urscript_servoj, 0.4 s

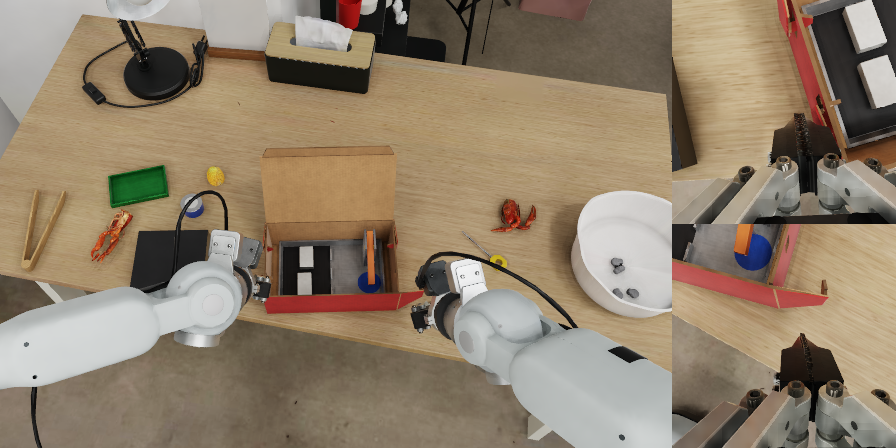R joints 72 56 -120 106 139 -25 15, 546 -131 111, 39 20 -90, 43 -90 -1, 0. L joints -37 -44 79 -104 -143 22 -58, 567 161 68, 44 -2 -90, -4 -100 0, 0. Camera 170 -43 1049, 48 7 -88, 15 -99 0
servoj([1.2627, 0.9861, -2.0962, 1.8501, 2.4344, -0.4317, 0.2579]) # right
rq_move(255) # right
servoj([-0.6426, -0.7757, 1.3743, -1.8216, -2.4960, 0.3859, -1.0101]) # left
rq_move(255) # left

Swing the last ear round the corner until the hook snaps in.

servoj([1.2465, 1.0444, -2.1137, 1.8378, 2.5224, -0.3610, 0.3088]) # right
servoj([-0.6661, -0.7817, 1.4037, -1.8215, -2.5039, 0.3769, -0.9934]) # left
